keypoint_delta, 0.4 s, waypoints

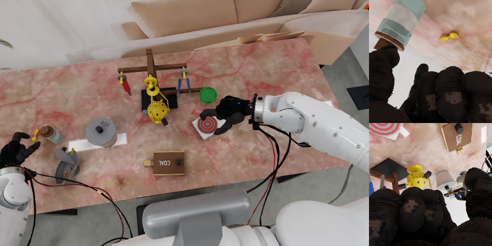R 92 684 301, -59 64 -49, 64 0 -77, 49, tips 0 -115 204, 1 -179 202, 8 -122 130, 21 -121 123, 31 -118 111. L -604 817 286, 41 47 78, -88 -1 47, 40, tips -13 116 191, -13 172 194, -1 122 125, 9 123 120, 18 125 100. Camera 914, 0 91 41, 100 0 0

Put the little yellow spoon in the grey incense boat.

R500500500497500503503500497t500500500i500500500l500500500 L466516596452559459441558489t504504498i503495498r500500500l500500500
